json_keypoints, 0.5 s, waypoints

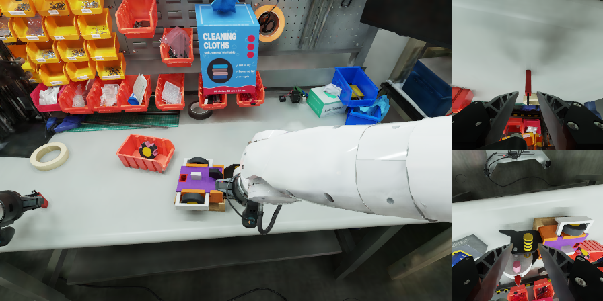R 452 -64 122, 44 6 -90, 14 98 14, 45. L 533 507 70, 69 7 -72, -9 100 1, 32. Camera 96 17 658, 68 -8 -73, -12 -99 0
{"right": {"points": [399.5, -70.8, 229.3, 447.8, -95.5, 117.4, 457.0, -31.8, 126.2]}, "left": {"points": [450.6, 499.0, 156.5, 530.7, 532.9, 69.9, 535.4, 481.6, 69.5]}}

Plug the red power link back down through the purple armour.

{"right": {"points": [386.0, -124.5, 240.2, 430.9, -168.5, 125.8, 446.2, -67.9, 139.2]}, "left": {"points": [464.0, 501.4, 139.6, 544.4, 535.4, 53.4, 549.4, 484.1, 53.1]}}
